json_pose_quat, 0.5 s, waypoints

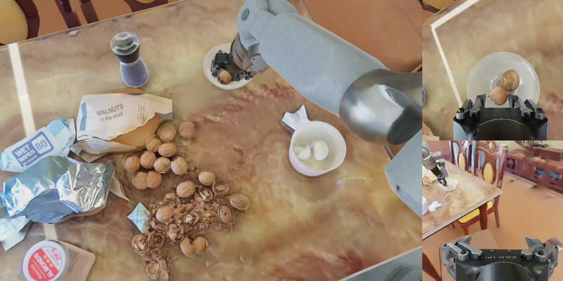R 300 -462 294, 74 31 -60, 39 -92 1, 102. L 745 117 30, 36 -3 -93, -70 -67 -25, 43. Camera 421 448 757, 28 -25 -93, -65 -76 1
{"right": {"position": [0.300, -0.462, 0.294], "rotation": [0.085, -0.877, -0.179, -0.438], "gripper": 0.102}, "left": {"position": [0.745, 0.117, 0.030], "rotation": [0.060, -0.898, 0.401, -0.172], "gripper": 0.043}}

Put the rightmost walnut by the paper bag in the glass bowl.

{"left": {"position": [0.738, 0.136, 0.094], "rotation": [0.058, -0.893, 0.414, -0.169], "gripper": 0.044}}
